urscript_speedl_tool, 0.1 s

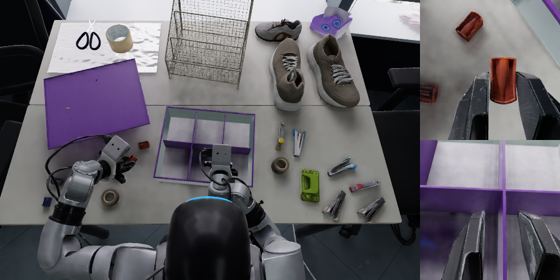R 45 797 315, 7 57 82, 100 -1 -8, 23. L -224 782 285, 40 77 49, 79 -2 -61, 18. Camera 851, 1 91 41, 100 -1 0

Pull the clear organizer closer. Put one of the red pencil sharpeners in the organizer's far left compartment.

speedl(in_tool([0.023, 0.006, -0.010, -0.01, 0.09, 0.00]), a=5) # right
rq_move(180) # right
speedl(in_tool([0.000, 0.000, 0.000, 0.00, 0.00, 0.00]), a=5) # left
rq_move(255) # left
